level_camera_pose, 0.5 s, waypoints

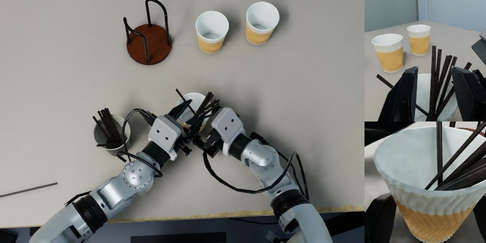R 29 900 314, -75 26 61, 63 0 78, 62. L 25 826 306, 63 3 77, 77 2 -63, 32. Camera 939, 0 95 32, 100 0 0
R507725329425526561563500578062 L506706326563503577577502437032

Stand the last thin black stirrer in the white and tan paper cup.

R507725329424525560562501578059 L504698329569507572571511430032
